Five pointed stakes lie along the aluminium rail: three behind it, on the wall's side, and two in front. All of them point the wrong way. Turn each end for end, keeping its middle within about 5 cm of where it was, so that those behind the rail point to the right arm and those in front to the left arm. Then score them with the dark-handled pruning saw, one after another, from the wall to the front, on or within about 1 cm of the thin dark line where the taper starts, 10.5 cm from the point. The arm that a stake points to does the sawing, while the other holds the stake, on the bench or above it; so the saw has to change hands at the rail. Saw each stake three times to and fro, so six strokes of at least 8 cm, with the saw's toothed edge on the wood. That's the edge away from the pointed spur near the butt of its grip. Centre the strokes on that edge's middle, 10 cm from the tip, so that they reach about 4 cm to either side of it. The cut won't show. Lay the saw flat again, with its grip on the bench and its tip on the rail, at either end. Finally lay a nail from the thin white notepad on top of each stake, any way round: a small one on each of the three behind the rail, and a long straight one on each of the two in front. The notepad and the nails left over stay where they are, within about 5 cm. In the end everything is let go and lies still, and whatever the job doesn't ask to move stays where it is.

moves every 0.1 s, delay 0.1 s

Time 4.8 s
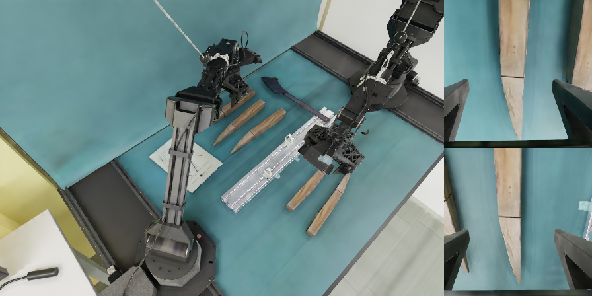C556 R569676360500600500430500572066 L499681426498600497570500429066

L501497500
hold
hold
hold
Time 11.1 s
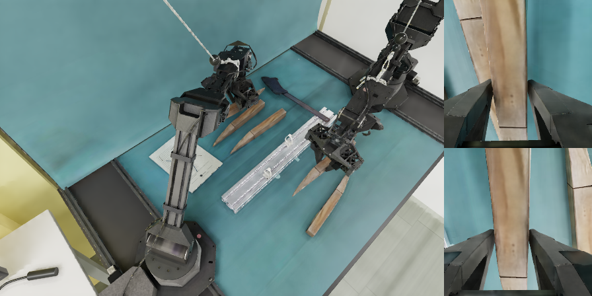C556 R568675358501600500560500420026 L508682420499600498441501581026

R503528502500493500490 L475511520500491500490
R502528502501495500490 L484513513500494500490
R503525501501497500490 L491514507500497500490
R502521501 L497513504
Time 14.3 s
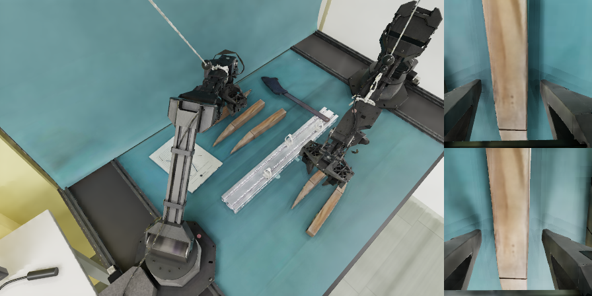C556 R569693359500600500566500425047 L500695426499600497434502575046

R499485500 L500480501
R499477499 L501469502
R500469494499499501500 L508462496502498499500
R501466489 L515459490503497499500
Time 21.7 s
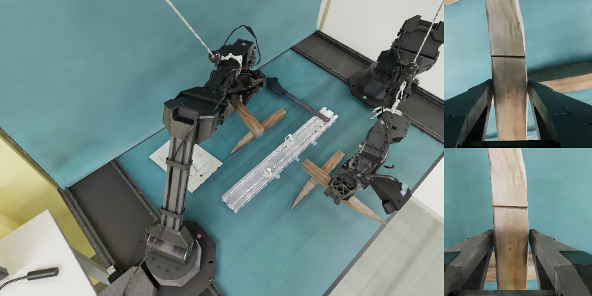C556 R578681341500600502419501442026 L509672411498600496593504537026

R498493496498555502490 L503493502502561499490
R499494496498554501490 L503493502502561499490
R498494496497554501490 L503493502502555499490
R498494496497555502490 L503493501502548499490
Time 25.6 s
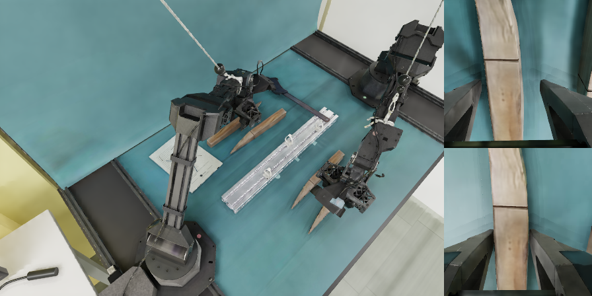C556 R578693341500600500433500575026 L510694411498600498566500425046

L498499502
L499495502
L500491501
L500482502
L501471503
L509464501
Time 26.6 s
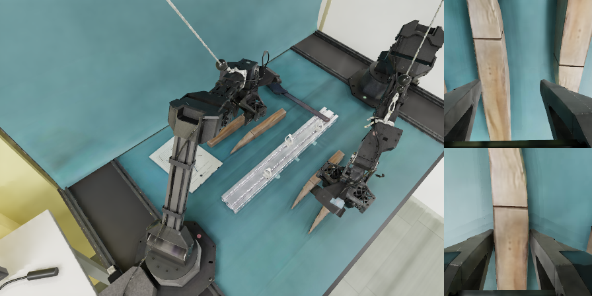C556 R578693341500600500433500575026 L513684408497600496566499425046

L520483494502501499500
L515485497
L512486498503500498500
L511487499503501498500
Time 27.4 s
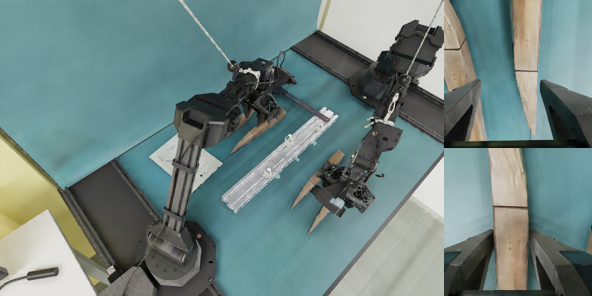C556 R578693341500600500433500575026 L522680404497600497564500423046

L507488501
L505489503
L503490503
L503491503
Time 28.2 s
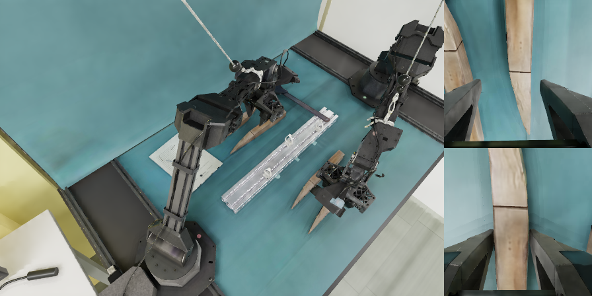C556 R578693341500600500433500575026 L524678404497600498564500423046

L501497501
hold
hold
hold
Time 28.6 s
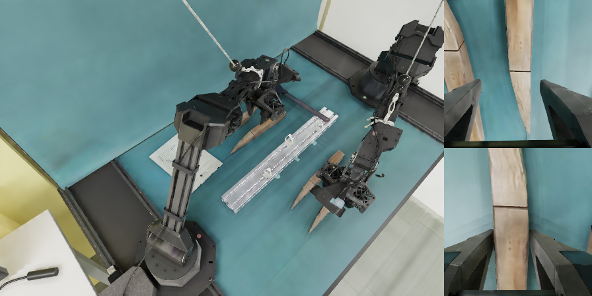C556 R578693341500600500433500575026 L524677404497600499564501423046

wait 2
L503510500
L507521500
L508529499
L506534497498501500500
L502534496497501501500
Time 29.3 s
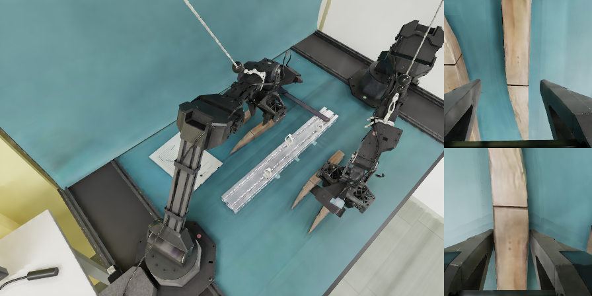C556 R578693341500600500433500575026 L527681405499600501564502423046

L500530496497501501500
L500526496497501501500
L500522495497501501500
L499520495497500501500
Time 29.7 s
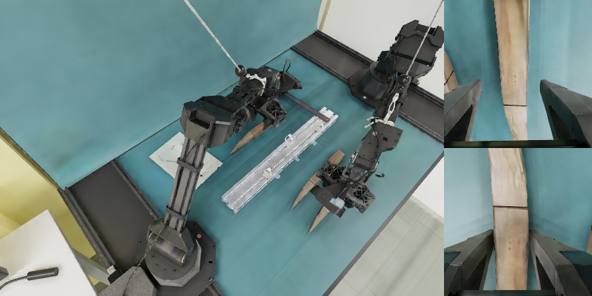C556 R578693341500600500433500575026 L528687405499600501564501423046

L498520495497500502500
L498521495497501502500
L497521495497501502500
L498520495
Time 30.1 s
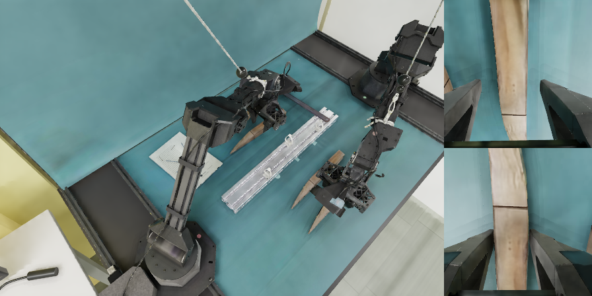C556 R578693341500600500433500575026 L528689405499600501564501423046

L498517494
L497515494
L497512495
L497512495
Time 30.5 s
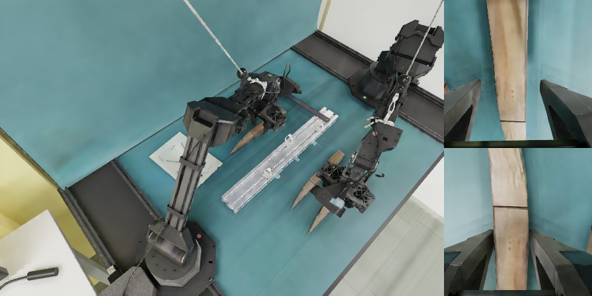C556 R578693341500600500433500575026 L528691405499600501564501423046

L496512496
L497510496
L498505498
L499502499
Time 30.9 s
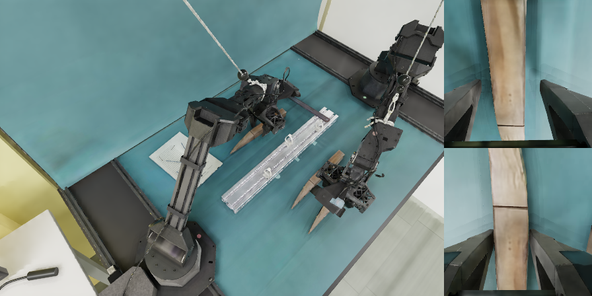C556 R578693341500600500433500575026 L528694404498600499563500423046

hold
hold
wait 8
R500501500500500500540 L500500500500499499460
R499500500500500500540 L500500500501500500460
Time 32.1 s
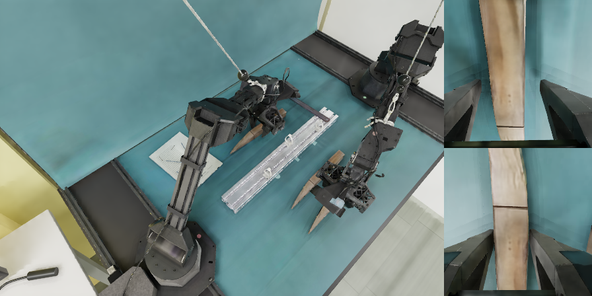C556 R578693341500600500433500575029 L528694403498600498563500423040

R500500500500500500533 L500500501501500500467
R500501500500500500514 L500499501501500500474
L500499501501500500474
L500499501500500500474
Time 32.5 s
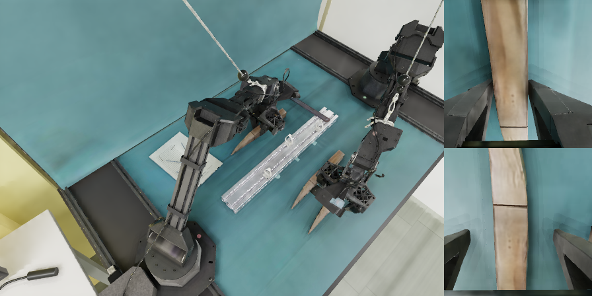C556 R578693341500600500433500575065 L528694403498600498563500423026

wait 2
R500496500 L500486501
R500492500 L500473501
R500481500 L500453501501496499490
R500471499 L501437502502493498490
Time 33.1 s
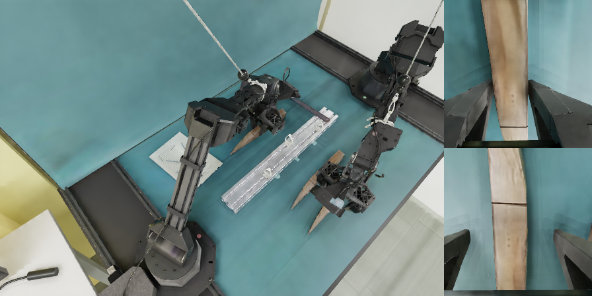C556 R579693341500600501433499575065 L527691402496600496563500423026

R500464506499496500500 L500436503503492498490
R500459513498492500500 L499445502502492498490
R502465525499488499500 L500464502502481499490
R504473535501485497500 L500479502502470499490
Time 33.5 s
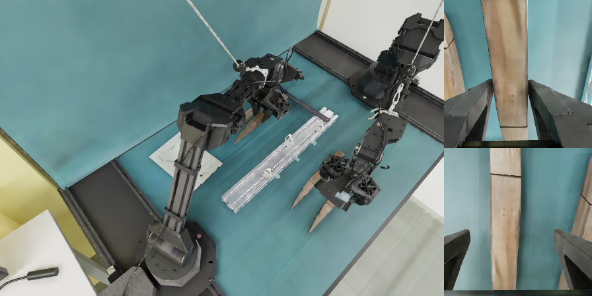C556 R579685345502600503428499570065 L527675402497600497571500430026

R504481531501488497500 L500488503502473499490
R505482532500488497500 L500488503502468499490
R507483535500486497500 L500488503502459499490
R506483533499487497500 L500489504502460499490
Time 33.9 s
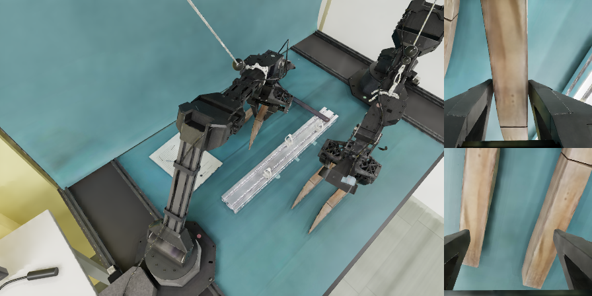C556 R581680356505600506417501556065 L527673402497600497593502464026

R506483534499487497500 L500490504502460499490
R507484537499486497500 L501490504502458499490
R507485536498487497500 L500491503501460499490
R507485536497488497500 L500492504501460499490
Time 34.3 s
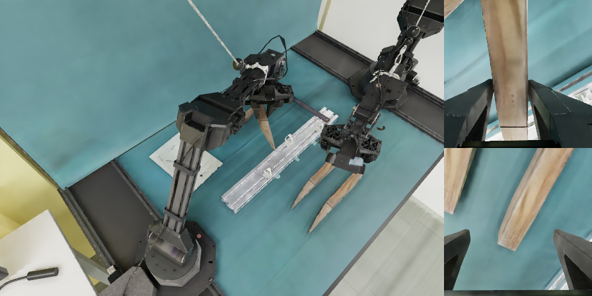C556 R583676368508599507409505541065 L527672402497600497599503515026

R507486539497487497500 L499493503501459499490
R508486539497487497500 L498493503501459499490
R506488540497488497500 L498493504501459500490
R505490541497488497500 L497493504501458500490
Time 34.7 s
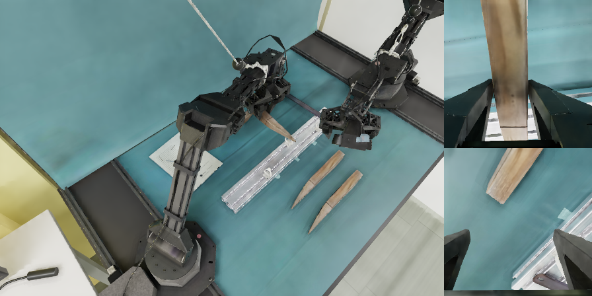C556 R586672382511599505403509524065 L528672402498600497578504562026

R505491541497489497500 L497493504501458500490
R502494542497491497500 L497494504501458500490
R499497542497492497500 L497494504501458500490
R497499543496493497500 L497494504501458500490
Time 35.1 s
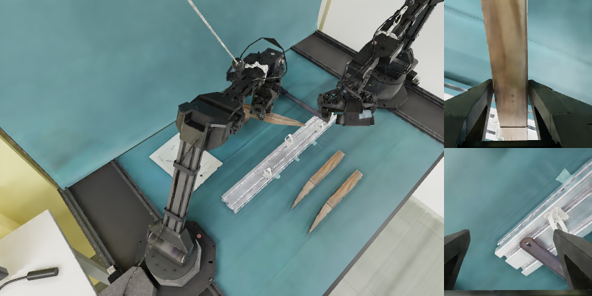C556 R586669396513599503401512510065 L528672402498600497535504594026

R498500528498497497500 L496494503501473500490
R498501528498498497500 L496494503501474500490
R498502531497496497500 L496494503501467500490
R495502540496496497500 L496494502501460500490
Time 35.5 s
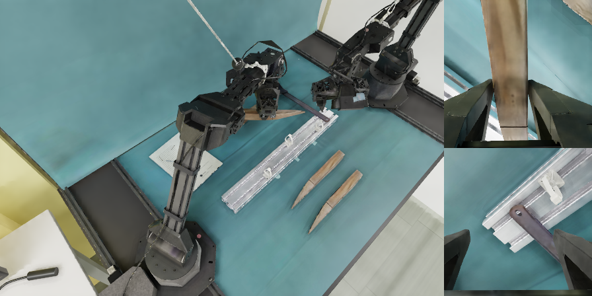C556 R584668407514599501401514503065 L528672403499600497495503600026

R497502529497498498500 L495494502501473500490
R497502527497499498500 L495494501500477500490
R496503530496497498500 L495494501500474500490
R493503538495497498500 L495494501500471500490
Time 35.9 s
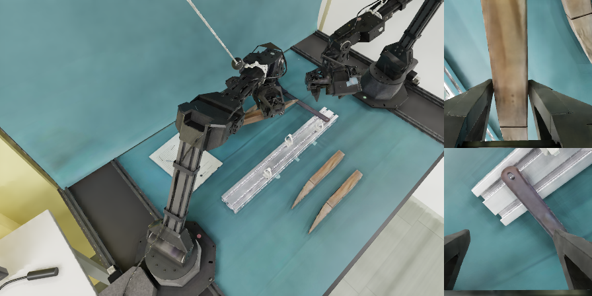C556 R582668418515599497401515498065 L528672403499600498459501591026

R486505538495497498500 L495501500500480500490
R482508534495496498500 L495508500500489500490
R480510531495496497500 L495512500500494500490
R473510528495495498500 L494520500500494500490
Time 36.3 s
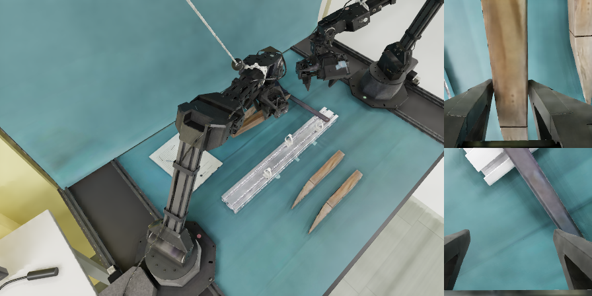C556 R576669431516598493402516491065 L528674403499600498441501581026

R471510527494493499500 L494527499500493500490
R469510526494492500500 L493533498499492500490
R479508517496495500500 L493525498498495501490
R479508517496495500500 L494523499498497501490
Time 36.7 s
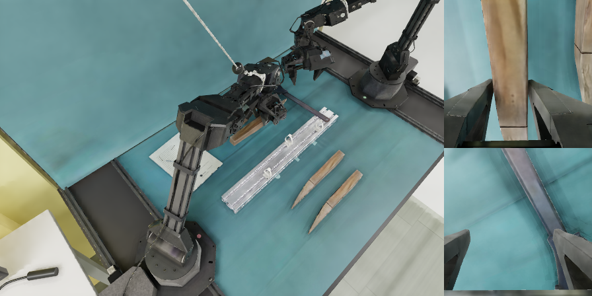C556 R567672441516598488403514482065 L528681403500600500436500577026

R475509519495492501500 L495524499498497501490
R471511525495491502500 L495529499498497501490
R480507519496495501500 L495521499498498501490
R482507516497495501500 L495515499
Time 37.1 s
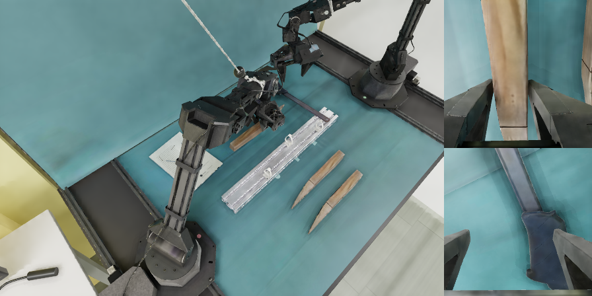C556 R558674449515598486405511472065 L527688403500600500435500576026

R482507513496493502500 L494513499
R482507513496493502500 L495512499
R484506513497495502500 L495511499
R487505511498496501500 L494509499
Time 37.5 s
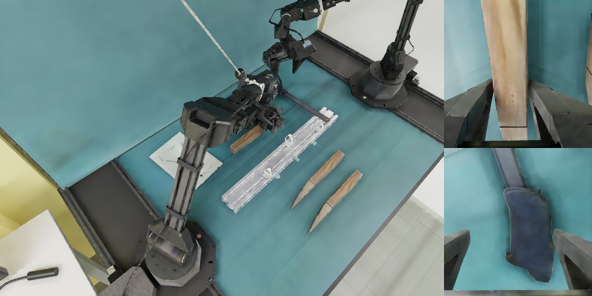C556 R552676454513598484407507464065 L527692403500600500435500576026

R489504508498497501500 L494508499
R491504506498497500500 L495507499
R493503506498497500500 L495506499
R494503505498497500500 L495504499
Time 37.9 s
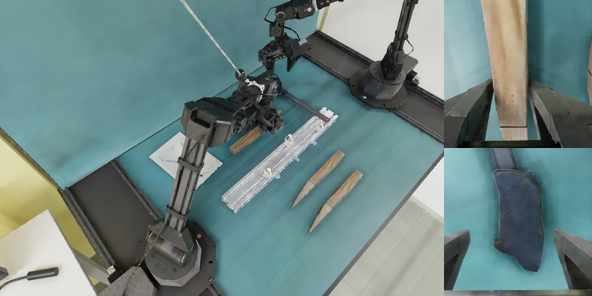C556 R549677457512598483409504460065 L527693403500600500435500576026

R493503505498498500500 L495504499
R493503505498498500500 L495504499
R496503503 L495504499
R498502500 L496502499
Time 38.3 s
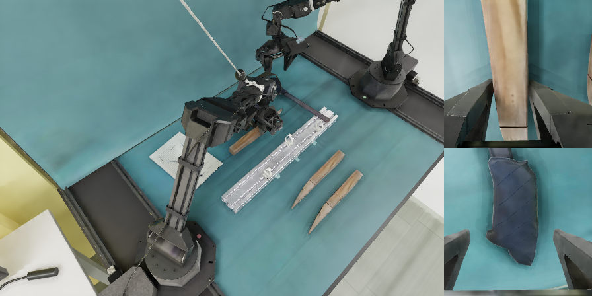C556 R547677459511598482410503457065 L527693403500600499434500576026

R500502499 L498501499
hold
hold
L500500499500499500521
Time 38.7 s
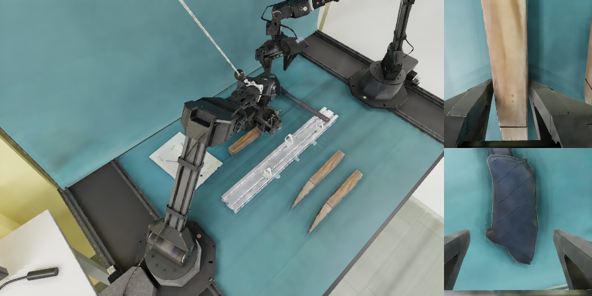C556 R546677459511598482410503457065 L526694402499600499434501575026

L500500499500500500521
L500500500500500500518
hold
hold
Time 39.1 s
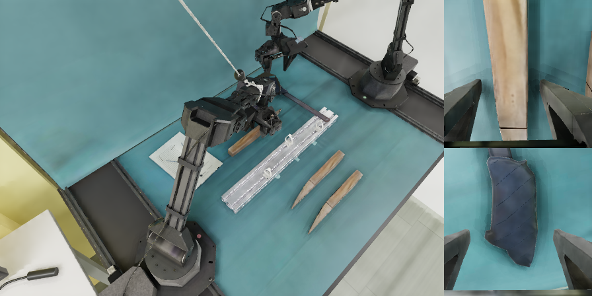C556 R546678458512597481410503457065 L526694402499600498434501575046

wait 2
R500510499 L501495501
R501521498499501500500 L501491501
R502533498 L501481501
R505541497 L502471503
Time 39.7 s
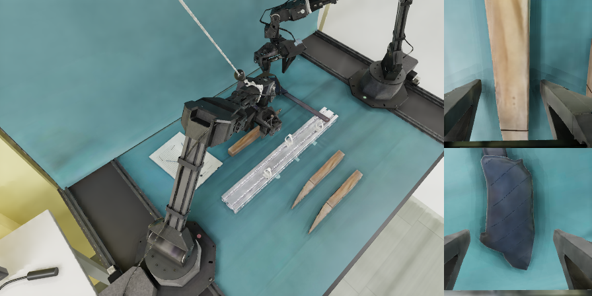C556 R545682458511598481410502457065 L525694401498600497434501575046

R506530498 L502474503
R506523499 L501475505502504498500
R505519499 L500477506502508498500
R505514499 L498480507502514498500
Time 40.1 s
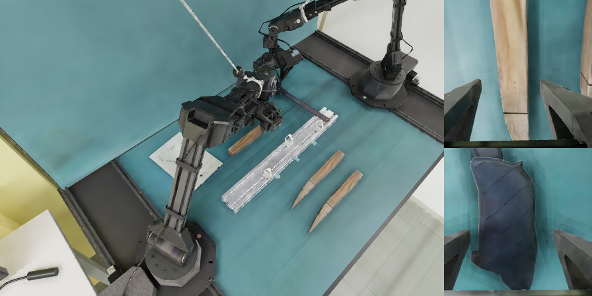C556 R545691458511597480410501457065 L525688401498600496436502577046

R505509499 L496484509502518499500
R505505499 L495488509502521499500
R505504499 L495490509502521499500
R505503499 L494491510502521499500
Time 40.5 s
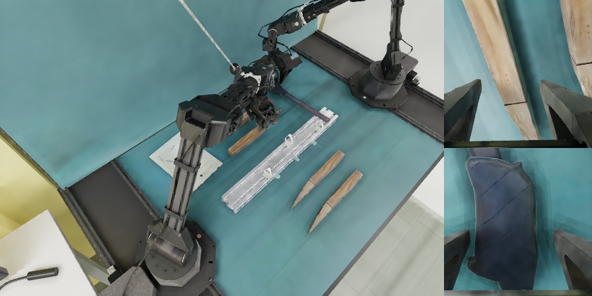C556 R545693458511597480410501457065 L524685403498600496455503589046

R505503499 L494492510502521499500
R504502499 L494493510501521499500
R503501499 L494494509501522499500
L494496509501522500500
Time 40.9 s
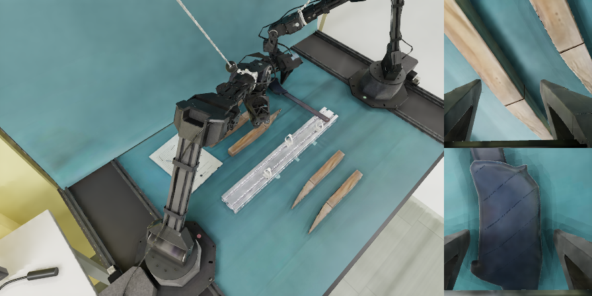C556 R547694458512597480410502457065 L521683405499600497481503598046

L494498508501521500500
L495497509501521500500
L494497509501521500500
L493497509501522500500
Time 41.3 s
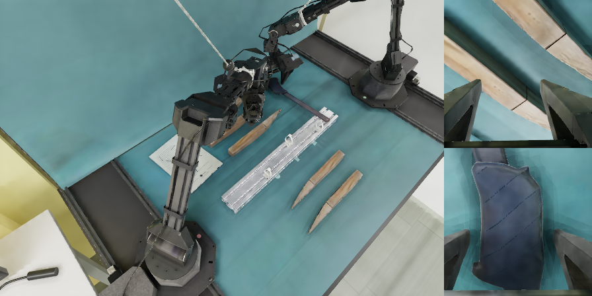C556 R547694458512597480410503457065 L519682407499600496508504600046

L493497510501522500500
L493497510501522500500
L494497509501521500500
L493498509501521500500
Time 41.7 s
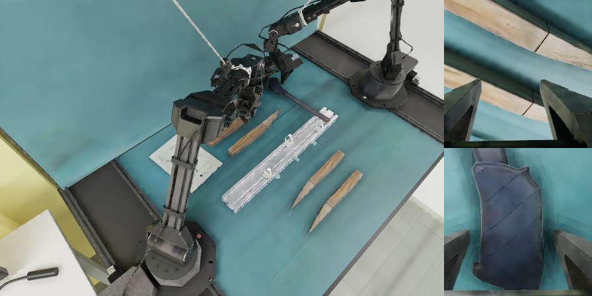C556 R547694458512597480410503457065 L517682409498600496535504593046

L493497510501521500500
L493497510501522500500
L493496510501522499500
L493497510501521499500
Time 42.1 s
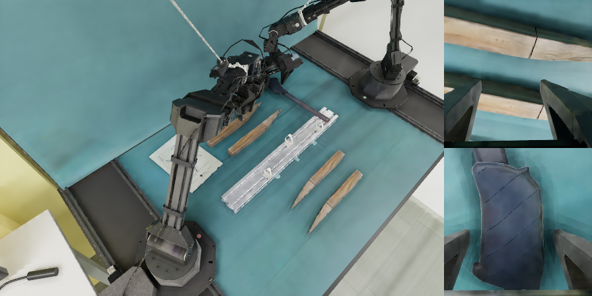C556 R547694458512597480410503457065 L514681411498600496560505580046

L493496510501521499500
L494497510502521500500
L495496509502521500500
L494496510502522500500
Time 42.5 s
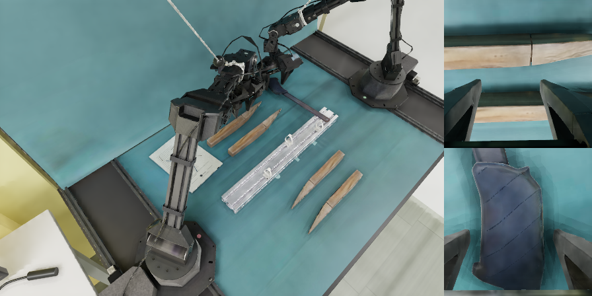C556 R547694458512597480410503457065 L512681413498600495579504561046

L494496510501522499500
L493497511501521499500
L493496511502521499500
L494496510502521499500
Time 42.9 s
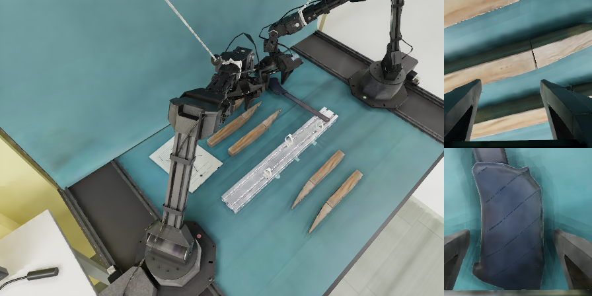C556 R547694458512597480410503457065 L509680415498600495593504537046

L494496510502521500500
L494496510502521500500
L494496510502522499500
L494495510502522499500
